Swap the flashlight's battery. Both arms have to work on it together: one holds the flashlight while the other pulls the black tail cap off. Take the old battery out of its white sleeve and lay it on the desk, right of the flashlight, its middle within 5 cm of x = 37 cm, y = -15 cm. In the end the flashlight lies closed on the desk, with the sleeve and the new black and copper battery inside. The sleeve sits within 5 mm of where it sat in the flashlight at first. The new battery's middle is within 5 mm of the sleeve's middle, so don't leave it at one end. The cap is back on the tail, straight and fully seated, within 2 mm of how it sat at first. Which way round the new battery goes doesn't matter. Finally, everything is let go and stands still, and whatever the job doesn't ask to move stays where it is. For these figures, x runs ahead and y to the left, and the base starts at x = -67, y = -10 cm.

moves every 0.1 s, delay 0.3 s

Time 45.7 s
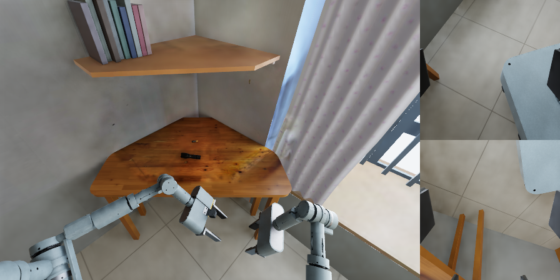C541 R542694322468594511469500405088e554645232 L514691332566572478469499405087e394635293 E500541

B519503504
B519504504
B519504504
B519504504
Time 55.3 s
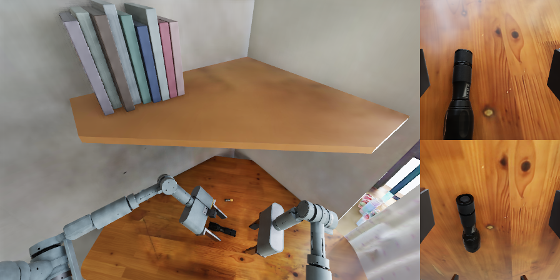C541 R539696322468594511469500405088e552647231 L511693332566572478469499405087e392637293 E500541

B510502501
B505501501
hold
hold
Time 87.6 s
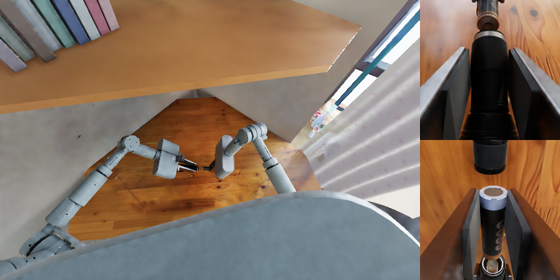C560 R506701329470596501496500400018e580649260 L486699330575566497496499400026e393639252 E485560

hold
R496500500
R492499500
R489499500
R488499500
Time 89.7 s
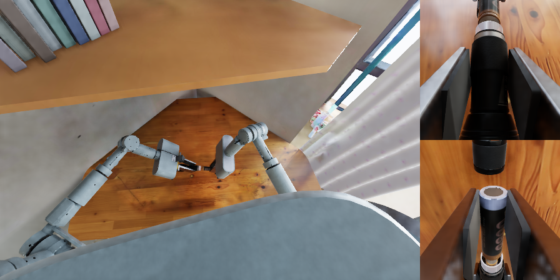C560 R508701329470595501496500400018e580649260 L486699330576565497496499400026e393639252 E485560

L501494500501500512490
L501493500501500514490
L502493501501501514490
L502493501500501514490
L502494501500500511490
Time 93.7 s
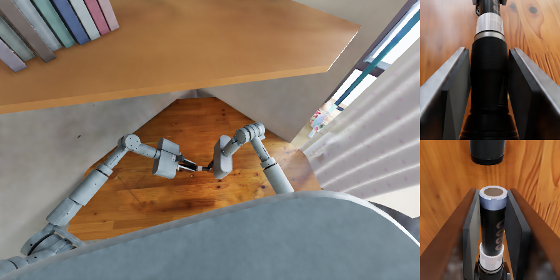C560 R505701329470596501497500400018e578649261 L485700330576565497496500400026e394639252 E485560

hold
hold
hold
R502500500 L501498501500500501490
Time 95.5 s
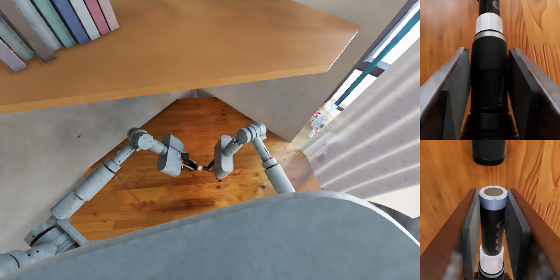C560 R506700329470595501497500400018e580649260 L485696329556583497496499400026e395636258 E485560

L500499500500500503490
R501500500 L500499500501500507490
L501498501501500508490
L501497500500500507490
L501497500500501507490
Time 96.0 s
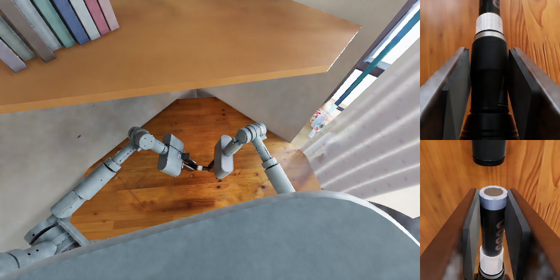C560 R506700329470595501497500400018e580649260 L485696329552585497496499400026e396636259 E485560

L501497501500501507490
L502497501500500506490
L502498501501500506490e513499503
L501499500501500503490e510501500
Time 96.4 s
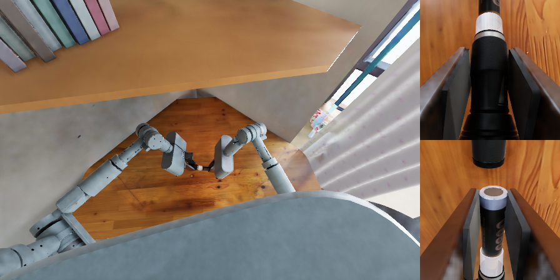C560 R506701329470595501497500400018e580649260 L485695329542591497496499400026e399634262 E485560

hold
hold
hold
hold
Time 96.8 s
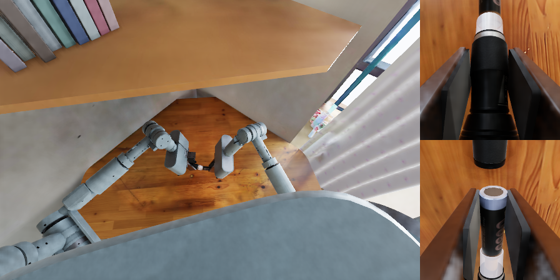C560 R506700329470595501496500400018e580649260 L486694330537593498496500400026e402633263 E485560

hold
L500502500499500497490
L500504500499500493490
L499505500500500489490
L498505500500500487490
L497505499500499489490
L498504499499499491490
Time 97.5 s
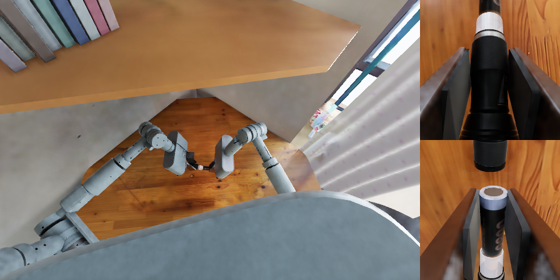C560 R507701329470596501496500400018e580649260 L486695330547588497495499400026e400635261 E485560

L499502499499500496490
hold
hold
hold
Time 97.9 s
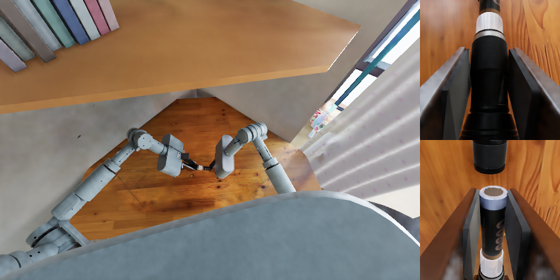C560 R507701329470596501496500400018e580649260 L485697330558581497496499400026e396637256 E485560

R498499500
R495499500
R494499500
R495499500
R497499500
hold
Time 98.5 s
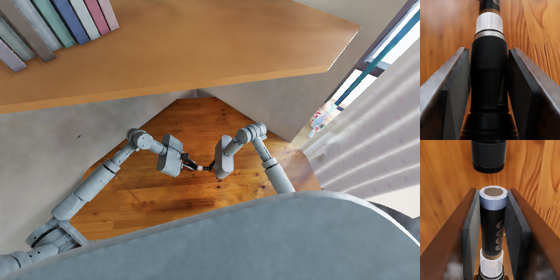C560 R507701329471596501496500400018e580649260 L485697330557582497496499400026e396637256 E485560

hold
hold
hold
R498500501
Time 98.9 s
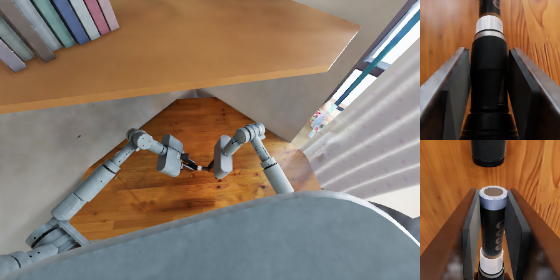C560 R506701329471596501496500400018e579649261 L485697330558582497496499400026e396637256 E485560

R496499501
R497500500
hold
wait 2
R503500500 L500499500500500503490
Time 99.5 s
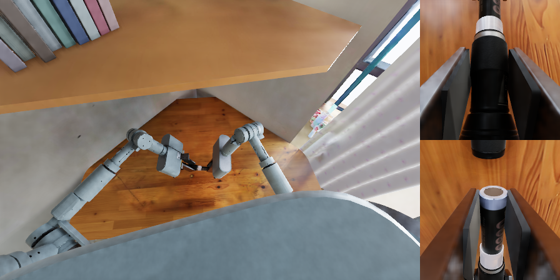C560 R504700329470596501496500400018e578649261 L485697330558582497496499400026e396637257 E485560

R505500499 L500497500500500505490
R505501500 L500496501501500507490
R505501500 L501497501501500508490
R503501500 L501497501500500508490
L501496500500500509490
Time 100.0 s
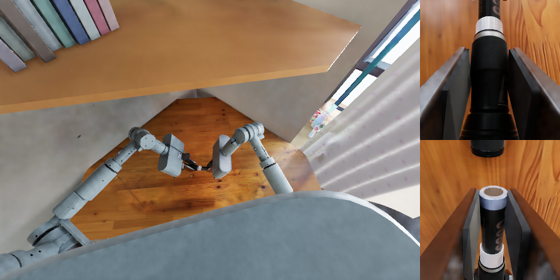C560 R504700329470595501497500400018e578649261 L485696329552585497496499400026e398636258 E485560

L501496501501500508490
L501497501501501507490
L501498501500501504490
hold
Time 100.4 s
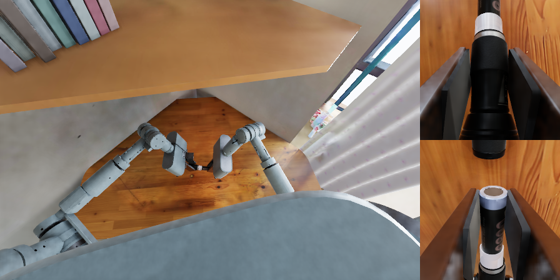C560 R505700329469595501497501400018e579649261 L485695329539592498497499400026e401634262 E485560

hold
hold
hold
hold
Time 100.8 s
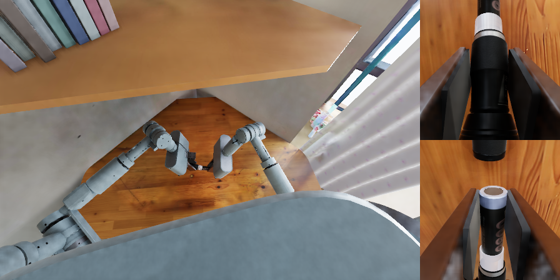C560 R505700329470595501497501400018e580649260 L486694329537593497496499400026e402633264 E485560

R500501500500500503490
R500502500500500506490
R500503499500500507490
R500504499500500507490
R501504500500500507490
R502503500500500506490
R501502499
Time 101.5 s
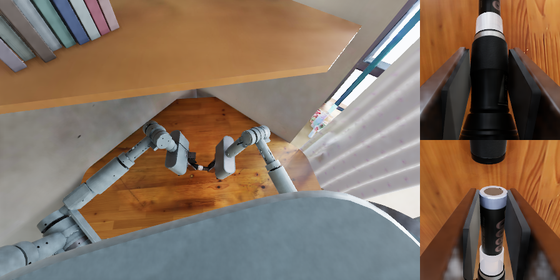C560 R505702329459591502497500400018e583650256 L486694330537593498496499400026e402633264 E485560

hold
hold
hold
L499502500500499498490
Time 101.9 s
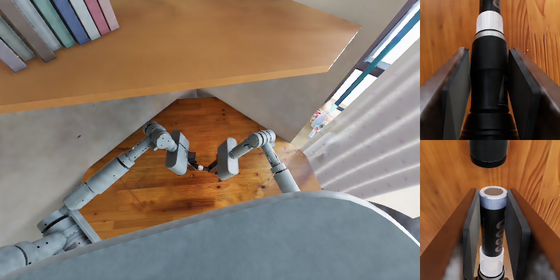C560 R505702329456590502496500400018e585650254 L486694330537593498496499400026e402633263 E485560

L499503500500499495490
L499503500500500492490
L499504499500500490490
L498505499500500490490
L498505499499500489490
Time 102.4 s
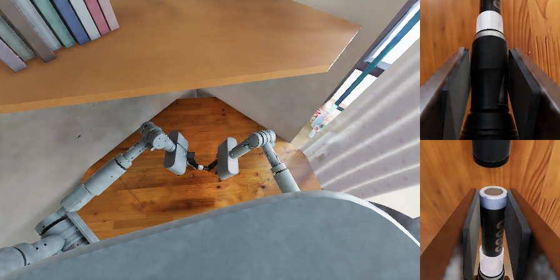C560 R505702330456590502496501400018e585650254 L486695330544590498496500400026e400634261 E485560

R503499500500500497490 L498504499499500491490
R506499500500500494490 L498503499500499494490
R508498500500500493490
R510497500500500492490
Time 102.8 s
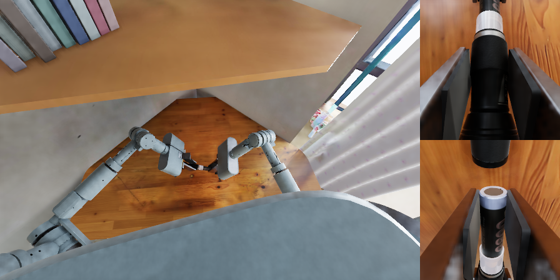C560 R507703329459591502496500400018e585650256 L486697330558581497496500400026e396637257 E485560

R511497501500500492490 Le496497504
R510496501500500493490 Le495497504
R505497501500500496490
hold
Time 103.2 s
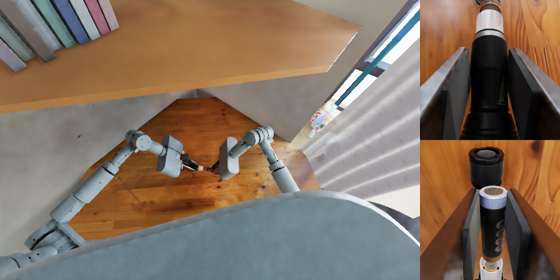C560 R512702328470595501496500400018e584650258 L486696329560580498496500400026e395638255 E485560

hold
hold
hold
hold
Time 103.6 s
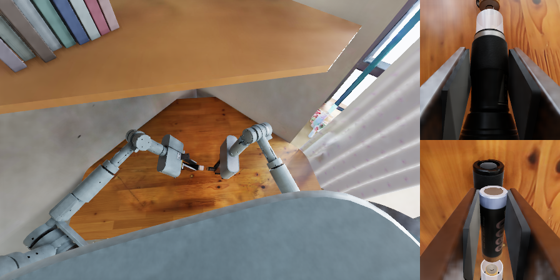C560 R513701329472596501496500400018e583650260 L486697329560580498496500400026e394637255 E485560

hold
R498497500 L500501500500500496490
R496493500500500498490 L499502500500500492490
R496492500500500497490 L498504501500500490490
R494492500500500497490 L499505500499500488490
R494496500 L499504499499499490490
R493499501 L499503500499499492490
R494500501 L500502499500500496490
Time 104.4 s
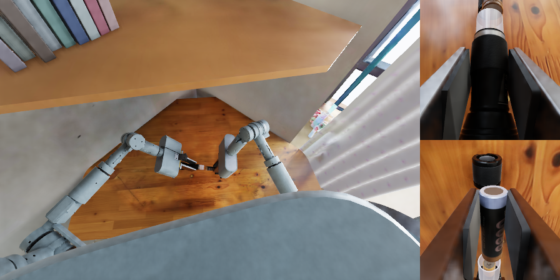C560 R511698328476597500496499400018e581649262 L486697330572569497496500400026e393638253 E485560

R494500500
R497500500
hold
hold
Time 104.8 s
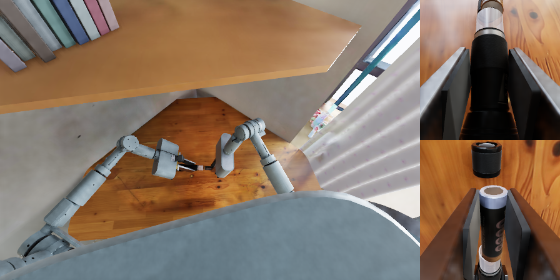C560 R508698328476597500496499400018e578649263 L485699330576565497497500400026e392639251 E485560

hold
R496501500
R493502501
R491501501
R492501501
R495500500
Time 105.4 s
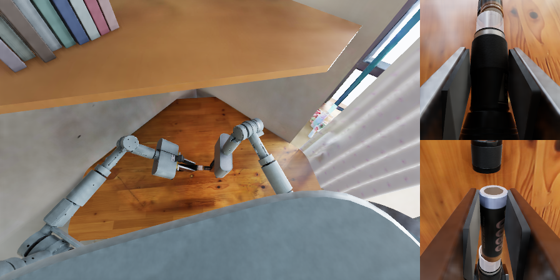C560 R507699329476597500496499400018e577649263 L485699330576565497497500400026e392639251 E485560

hold
hold
hold
hold
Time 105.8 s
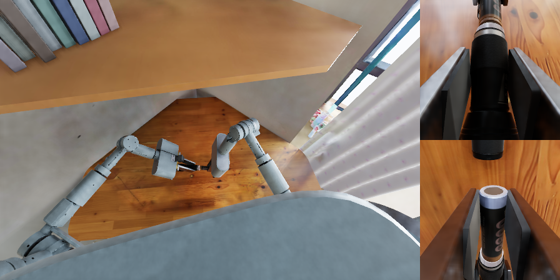C560 R505699329476597500496499400018e575648264 L485699330576565497497500400026e392639251 E485560

R496500500
R493500500
R492500500
R492500500
R495500500
hold
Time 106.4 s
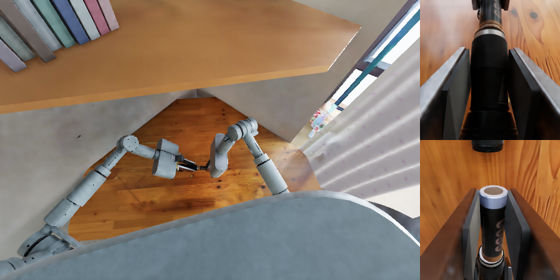C560 R502699329476597500496499400018e574648264 L485699330576565497497500400026e392639251 E485560

hold
hold
R497500500
R495500500
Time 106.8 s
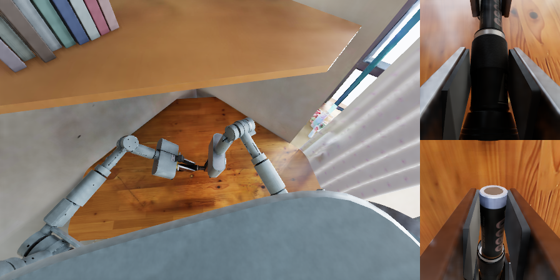C560 R501699329476597500496499400018e573648265 L485699330576565497497500400026e392639251 E485560

R494499499
R495499500
R497500500
hold
R505499500
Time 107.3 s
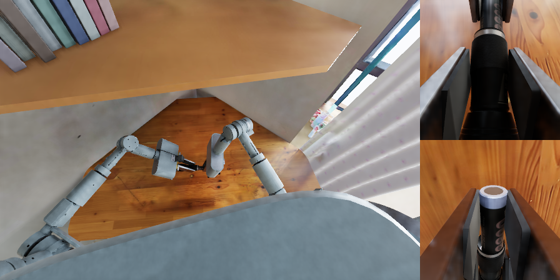C560 R499699329476597500496499400018e572648265 L485699330576565497497500400026e392639251 E485560

R512499500
R517501500
R519502500
R517502501
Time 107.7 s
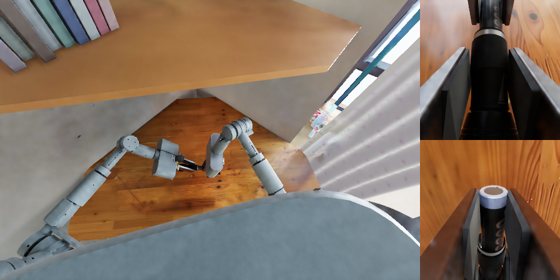C560 R500698329476597501496500400018e573648265 L486698330577564497497500400026e392639251 E485560

R515502501
R509501500
R503500500
hold
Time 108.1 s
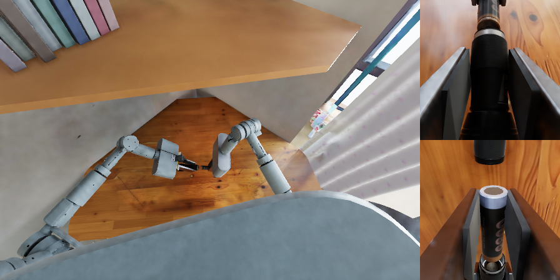C560 R508699329476597501496500400018e577649263 L486698330576564497497500400026e392639251 E485560

hold
R507500502
R514500504
R523503515500500499490
R529505525500500497490
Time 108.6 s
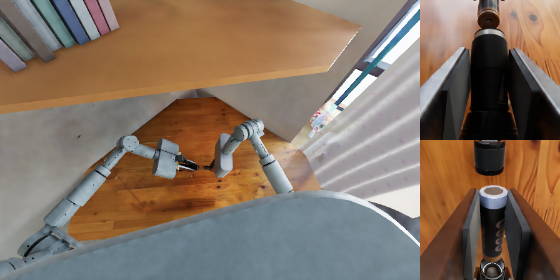C560 R510699330476597501496500400018e580649264 L486698330576564497497500400026e392639251 E485560

R536505533500501496490
R540505537500501496490
R541507538501500497490
R540507537501500497490
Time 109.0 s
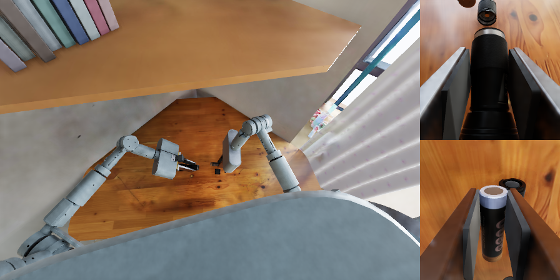C560 R521701338479598500496499400018e585648269 L486698330576564497497500400026e392639251 E485560

R527516524e505498510
R513524513e499500500
R505521503
R501514500
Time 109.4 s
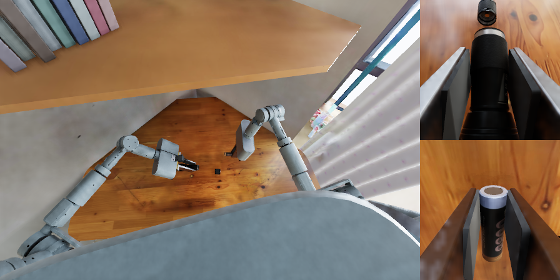C560 R538707353484599502496501400018e591647276 L486698330576564497497500400026e392639251 E485560

R500507499500500499520
R500501499500500499520
R500500500500500500511
hold
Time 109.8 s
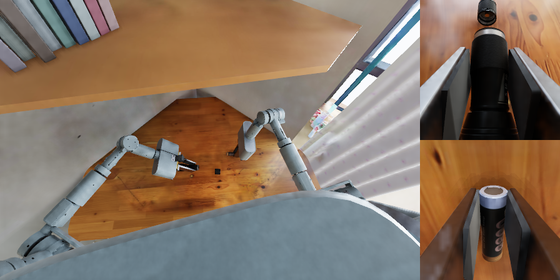C560 R539712353484599501496500400026e591647276 L486698330576564497497500400026e392639251 E485560

hold
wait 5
R500490500500500500510
R499480500500500500510
R494471496500500501500
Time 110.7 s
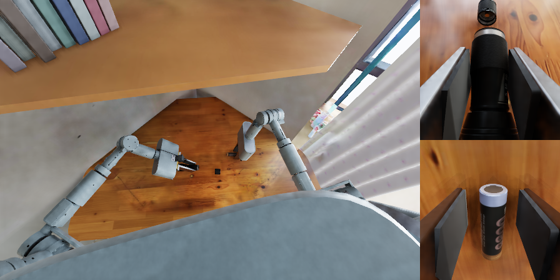C560 R539711353485599501496500400041e591647276 L486698330576564497497500400026e392639251 E485560

R490464491500500503500
R474479474501500507500
R459497459501500510500
R459503455499500509500
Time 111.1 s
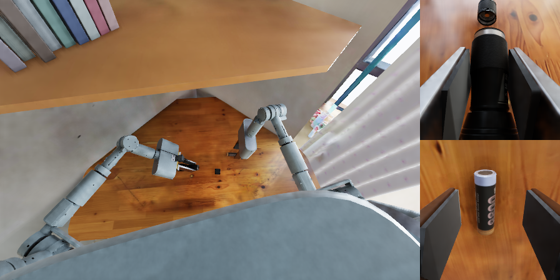C560 R537700351483599500496500400047e589648273 L486698330576564497497500400026e392639251 E485560

R464503459499500508500e485503460
R475502471500499506500e488502469
R483502480499500504500
R492501491
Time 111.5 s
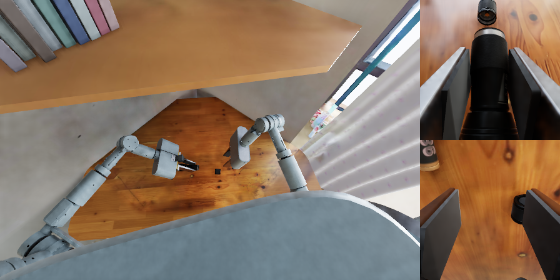C560 R520699334469595501496500400047e586649262 L486698330576564497497500400026e392639251 E485560

R498500498
hold
hold
R499507500
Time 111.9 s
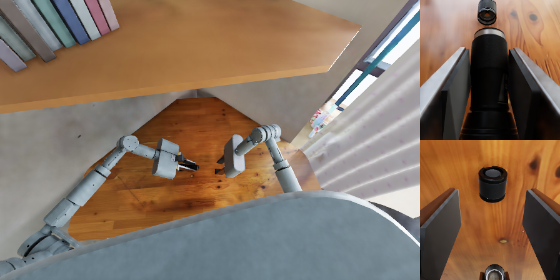C560 R516700330466594501496499400047e583650255 L486698330576564497497500400026e392639251 E485560

R499514500500499500500
R499519499
R499523499
R500519498
R501514498
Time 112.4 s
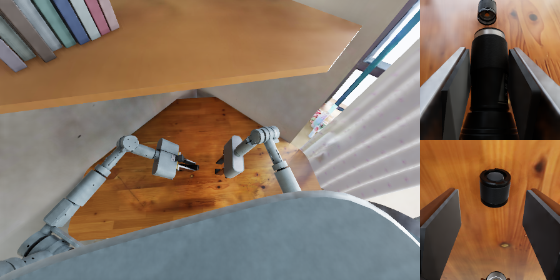C560 R515706330466594501496500400047e583650254 L486698330576564497497500400026e392639251 E485560

R500507500
hold
hold
hold
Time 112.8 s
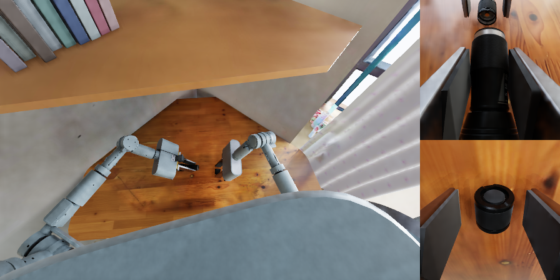C560 R514711329466594501496499400047e583650253 L486698330576564497497500400026e392639251 E485560

R500500500500500500460
R500500500500500500460
R500500500500500500472
R500500500500500500474
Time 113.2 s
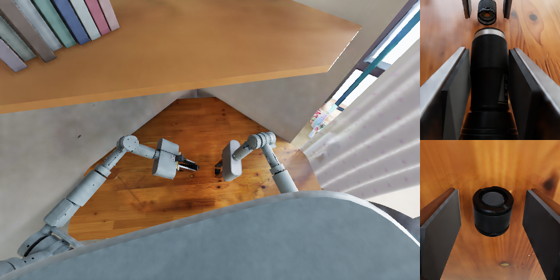C560 R514711329466594501496499400029e583650253 L486698330576564497497500400026e392639251 E485560

R499491500500500500474
R500483500500500500474
R493473500
R487464501501500499490
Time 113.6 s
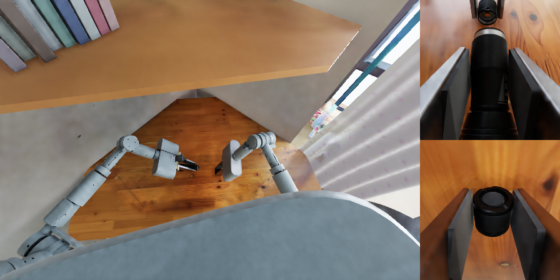C560 R515709329466594500497499400028e582650254 L486698330576564497497500400026e392639251 E485560

R477476501501500498490
R469491501
R474497500
R481499500
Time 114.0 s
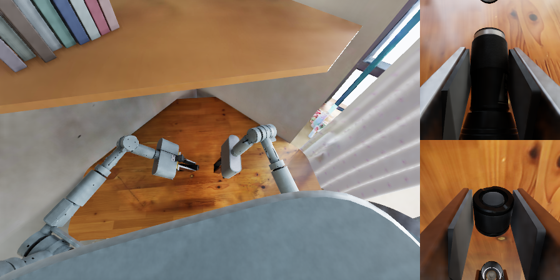C560 R508699329468595501496500400028e578649257 L486698330576564497497500400026e392639251 E485560

R487500500
R490500500
R495500500
hold
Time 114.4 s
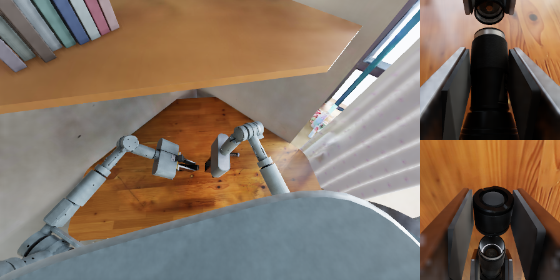C560 R500698329468595501497499400028e572648259 L486698330576564497497500400026e392639251 E485560

hold
hold
R496499500
R493498500
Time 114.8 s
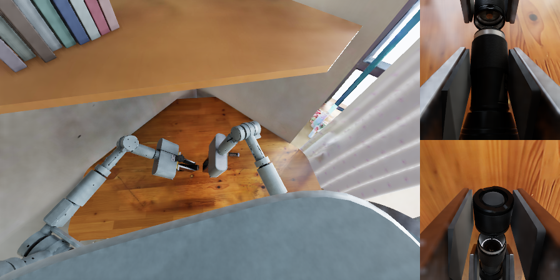C560 R499698329468595501497499400028e571648259 L486698330576564497497500400026e392639251 E485560

R490499500
R488500500
R488500500
R490500500e500500507
R490500500e502500508
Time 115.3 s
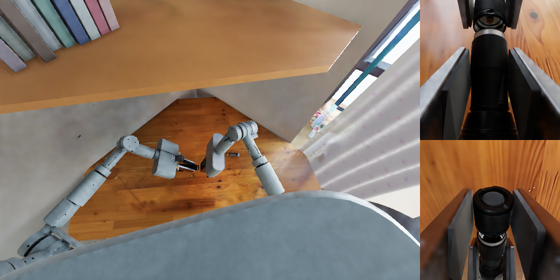C560 R495698329469595501496499400028e569647261 L485699330576565497497500400026e392639251 E485560

R491500501
R490499500
R489499499
R499499500
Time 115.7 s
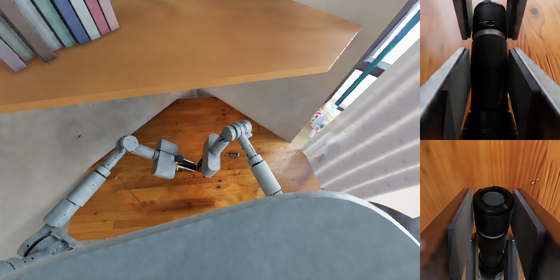C560 R492699330469595500497499400028e568647262 L484699330576565497496500400026e392639251 E485560

R507498500e512503504 L501498500
R509498500e514503504 L502498500
R511499500
R507500500
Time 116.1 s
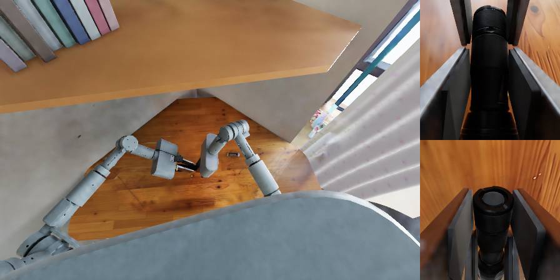C560 R492699330469595500497499400028e569647263 L485699330576565497496500400026e392639251 E485560

hold
hold
hold
R500500500500500500524
